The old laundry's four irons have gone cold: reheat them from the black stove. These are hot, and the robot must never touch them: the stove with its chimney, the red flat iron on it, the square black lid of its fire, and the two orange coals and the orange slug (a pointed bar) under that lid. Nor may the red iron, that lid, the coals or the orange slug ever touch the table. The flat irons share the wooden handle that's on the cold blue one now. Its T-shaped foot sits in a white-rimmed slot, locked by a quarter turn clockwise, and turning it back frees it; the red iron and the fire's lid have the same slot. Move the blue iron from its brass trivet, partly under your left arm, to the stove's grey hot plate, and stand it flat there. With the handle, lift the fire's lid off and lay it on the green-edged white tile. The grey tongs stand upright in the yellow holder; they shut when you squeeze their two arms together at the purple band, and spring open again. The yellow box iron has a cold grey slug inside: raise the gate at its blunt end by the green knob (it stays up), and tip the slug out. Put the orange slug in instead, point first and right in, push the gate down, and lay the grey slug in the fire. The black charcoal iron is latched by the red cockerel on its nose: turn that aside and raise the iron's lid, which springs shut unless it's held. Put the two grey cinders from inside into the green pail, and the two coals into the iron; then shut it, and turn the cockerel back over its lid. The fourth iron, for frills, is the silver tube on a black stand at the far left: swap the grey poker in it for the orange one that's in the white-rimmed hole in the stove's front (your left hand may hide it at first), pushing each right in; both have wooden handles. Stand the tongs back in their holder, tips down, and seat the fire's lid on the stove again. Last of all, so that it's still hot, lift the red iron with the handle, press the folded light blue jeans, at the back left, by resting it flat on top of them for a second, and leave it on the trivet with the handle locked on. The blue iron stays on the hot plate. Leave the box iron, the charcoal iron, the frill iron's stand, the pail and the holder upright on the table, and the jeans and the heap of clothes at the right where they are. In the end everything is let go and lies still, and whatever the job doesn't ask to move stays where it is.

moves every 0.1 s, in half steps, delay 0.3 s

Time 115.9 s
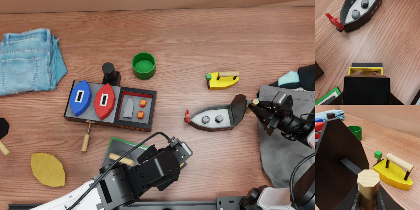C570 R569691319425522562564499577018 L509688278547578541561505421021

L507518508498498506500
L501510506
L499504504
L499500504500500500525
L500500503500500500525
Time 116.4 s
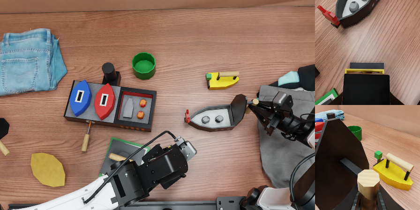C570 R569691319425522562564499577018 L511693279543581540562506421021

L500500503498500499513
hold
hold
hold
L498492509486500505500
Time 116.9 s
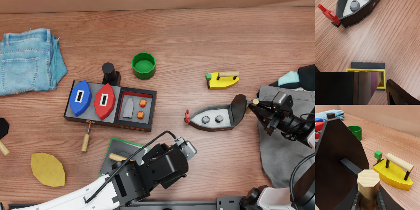C570 R569691319425522562564499577018 L511693279542581540562507422046

L498486516477498510500
L505484516476500512500
L514488508481504508500
L512494501488504503500
L508494499494504501500
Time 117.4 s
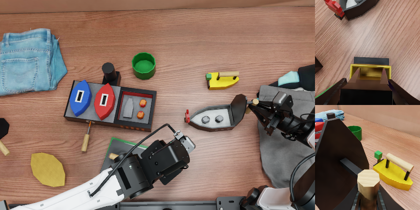C570 R569691319425522562564499577018 L509694281536587535564505423046

L506490499
L504488501
L503488500
L503488500
L504490501
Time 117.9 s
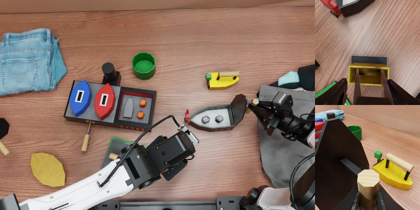C570 R569691319425522562564499577018 L510694281533590529564502423046

L502494501
hold
hold
hold
hold
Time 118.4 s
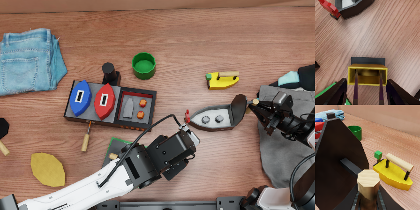C570 R569691319425522562564499577018 L511693281534590529563501422046

hold
hold
hold
hold
hold
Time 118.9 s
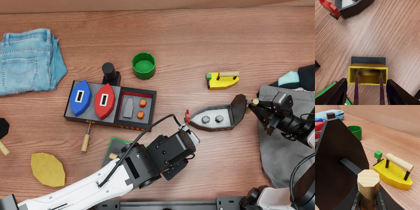C570 R569691319425522562564499577018 L511693281534590529563501422046

hold
hold
hold
hold
hold
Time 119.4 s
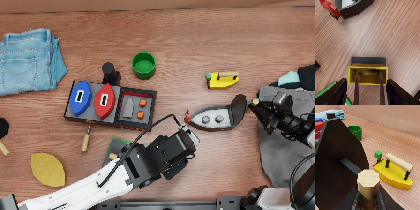C570 R569691319425522562564499577018 L511693281534590529563501422046

hold
hold
hold
hold
hold
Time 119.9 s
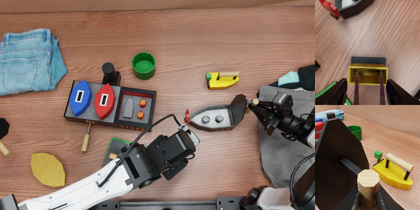C570 R569691319425522562564499577018 L511693281534590529563501422046

hold
hold
hold
hold
hold
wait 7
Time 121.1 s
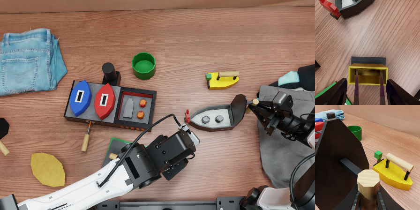C570 R569691319425523562564499577018 L511693281534590529563501422046

hold
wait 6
L504500495500500500490
L506500492500502500490
L506500492500502500485
L504502491500502500490
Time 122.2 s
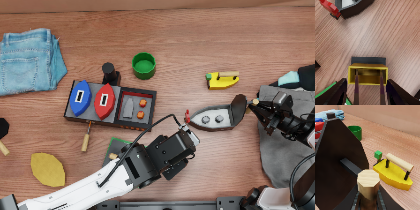C570 R569691319425523562564499577018 L511693281534590529563501422043

L503502492499500502495
L502502494
L503502492
L505502494
L505502494
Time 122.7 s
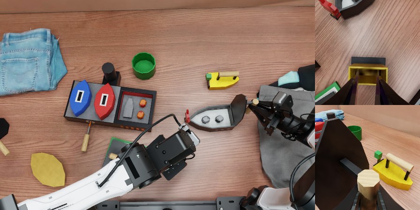C570 R569691319425523562564499577018 L511692281534590529563501422028

L504502495
L499490502501500496500
L492478507503500492500
L486454502508500486500
L481432498513500480500
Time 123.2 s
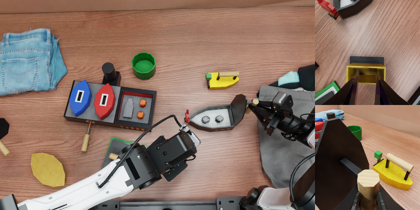C570 R569691319425523562564499577018 L511692281534590528563501422028

L475414493515500474500
L469410491516500472500
L492400501515502484500
L518392513512502494500
L544418541508502499500
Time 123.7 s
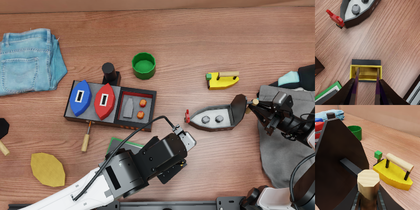C570 R569691319425523562564499577018 L509681279544583534563499422028

L551456559505500504500
L544488558503500510500
L540498563500500510500
L542496567500502507500
L545496569500502507500
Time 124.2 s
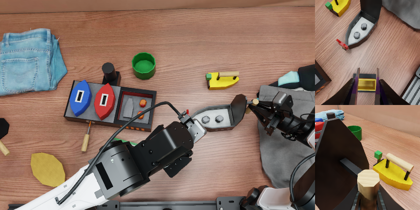C570 R569691319425523562564499577018 L517664285548580537563499422028

L548498569497504508500
L549498567497504508500
L551498569498504506500
L548510569498504506500
L547520571496504505500
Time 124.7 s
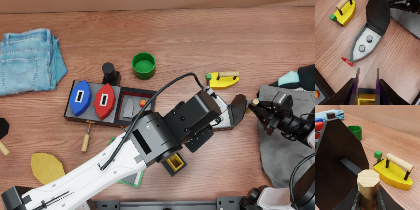C570 R569691319425523562564499577018 L527663297544582537564500423028

L528522552496504505500
L512540537498504503500
L502546524
L497554523
L489570514496502509500
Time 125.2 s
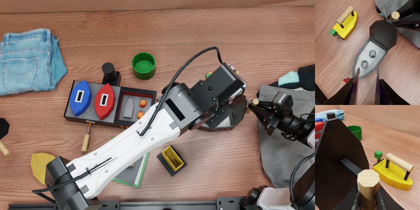C570 R569691319425523562564499577018 L537665309541584535564500423028

L486566512496502509500
L487560510497502508500
L484554511497502508500
L484550511495502506500
L486546512496502505500
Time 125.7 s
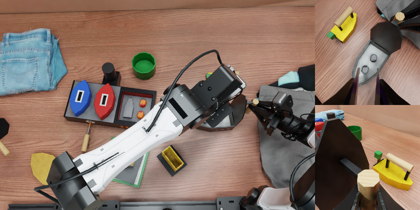C570 R569691319425523562564499577018 L539671312543583535563500423028

L486548509496502505500
L487548508497502508500
L485544506497502508500
L487536508498502506500
L485534506498502506500
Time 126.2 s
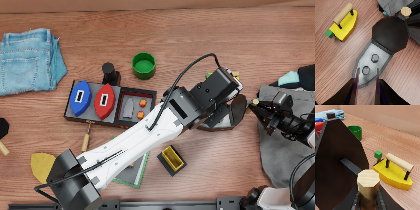C570 R569691319425523562564499577018 L538675312543583535563500423028

L485532506498502506500
L485530506498502506500
L485528506496502505500
L488522506
L495514504
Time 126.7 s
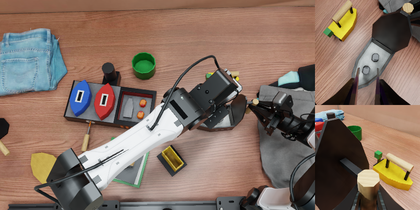C570 R569691319425523562564499577018 L538677313542583535563500422028

L500508500
L501506498
hold
hold
hold
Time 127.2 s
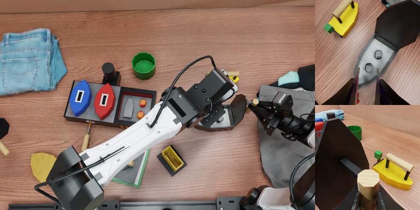C570 R569691319425523562564499577018 L537680313541585534563501422028

hold
L505508504
L511516508
L510526507498500503500
L506532505496500505500
L506526505
L505520504498500503500
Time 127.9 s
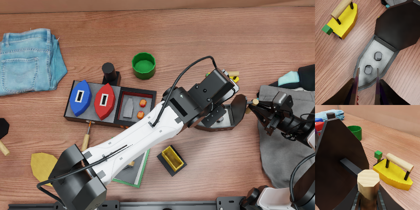C570 R569691319425523562564499577018 L538682314541585533562500422028

L503518502
L503516502
L505512504499500502500
L505512504
L505512504
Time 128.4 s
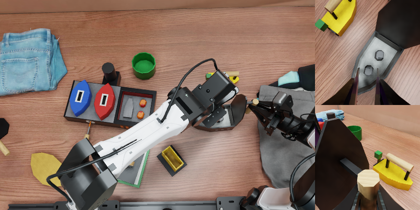C570 R569691319425523562564499577018 L539688315539587531562500422028

L503506502
hold
hold
hold
hold
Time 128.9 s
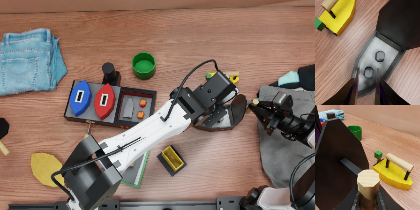C570 R569691319425523562564499577018 L539690315538587531562500422028

L500498500500500503486
L500498500500500503486
L500498500502500501493
L500498500500500500494
L500498500500500500494
L500498500500500500494
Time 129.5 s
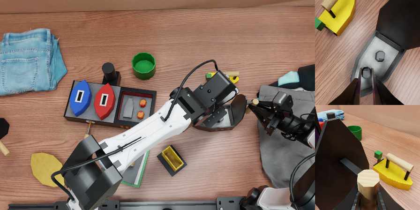C570 R569691319425523562564499577018 L539690315538587531562500422020

L500498500500500500504
hold
L500472500505498496500
L500444500510498490500
L494412495514500485500
L490380490516500479500
L485350486521500473500
L484340485523500470500
L472364511516496482500
L461392538508492496500
L462418554504492501500
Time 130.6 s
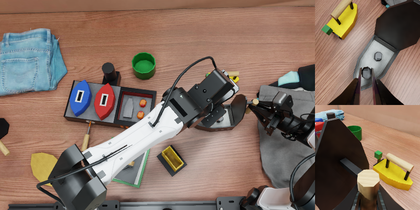C570 R569691319425523562564499577018 L537679314543583535562500422020

L460450563504488501500
L456480562503486500500
L451490561501484498500
L447486563502482497500
L446480564502480497500
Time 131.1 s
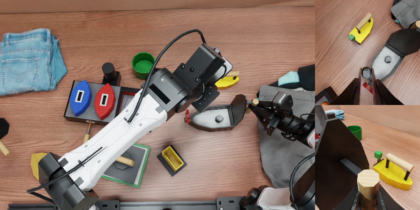C570 R569691319425523562564499577018 L529663321541582540567502426020

L448480561502482497500
L447482563504480495500
L444484563504480495500
L446484562502480497500
L446484564502480497500
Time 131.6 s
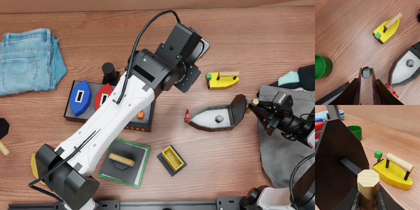C570 R569691319425523562564499577018 L517663334534583544577503436020

L446484564504480498500
L446484562504480498500
L444484563504480498500
L442484566504478498500
L440486565504478498500
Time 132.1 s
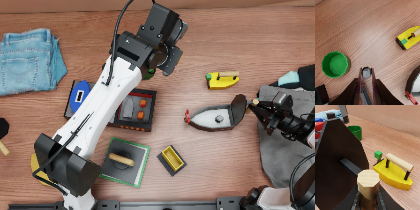C570 R569691319425523562564499577018 L503664348526584548586502449020

L440492565504478498500
L440496565504476498500
L453496552504480498500
L464512541503484500500
L475522529501486498500
